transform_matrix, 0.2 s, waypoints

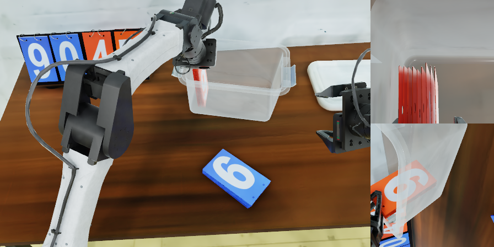R 300 -255 210, 70 35 -62, -64 -8 -76, 73. L 542 -18 137, 57 -17 -80, -15 -98 9, 26. Camera -118 -8 700, 63 3 -78, 2 -100 -3
right matrix: 0.313 -0.641 0.700 0.300 -0.934 -0.075 0.349 -0.255 -0.171 -0.764 -0.623 0.210; gripper: 0.073
left matrix: 0.807 -0.151 0.571 0.542 -0.068 -0.984 -0.165 -0.018 0.587 0.095 -0.804 0.137; gripper: 0.026

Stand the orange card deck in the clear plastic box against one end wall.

right matrix: 0.314 -0.641 0.700 0.300 -0.934 -0.075 0.350 -0.255 -0.171 -0.764 -0.622 0.210
left matrix: 0.805 -0.150 0.573 0.540 -0.067 -0.984 -0.164 -0.017 0.589 0.093 -0.803 0.148; gripper: 0.025
